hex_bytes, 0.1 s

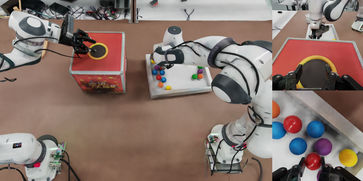R 204 978 594, 0 100 0, -71 0 70, 34. L -212 706 544, 82 57 8, 10 0 -99, 52. Camera 1027, 2 92 38, 100 -2 0

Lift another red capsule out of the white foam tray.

7FF8017B8800800800FFF83F8017D280080080061D
